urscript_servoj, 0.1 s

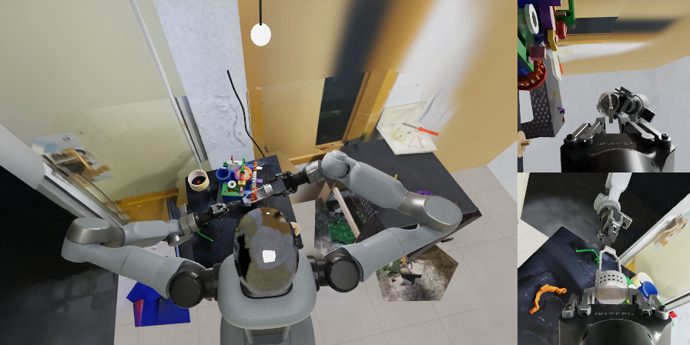R joints -134 -22 98 117 44 9 -48, 375 -51 256, 5 82 -57, 78 32 54, 49. L joints 129 23 -37 -117 -143 9 66, 338 78 235, 28 -94 18, -11 15 98, 20. Camera -173 16 1247, 54 -3 -84, -8 -100 -2
servoj([-2.3332, -0.3926, 1.7056, 2.0415, 0.7756, 0.1508, -0.8311]) # right
rq_move(131) # right
servoj([2.2479, 0.4095, -0.6499, -2.0369, -2.4922, 0.1488, 1.1531]) # left
rq_move(205) # left

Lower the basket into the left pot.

rq_move(172) # right
servoj([2.2783, 0.4264, -0.6919, -2.0467, -2.5093, 0.1363, 1.1351]) # left
rq_move(206) # left
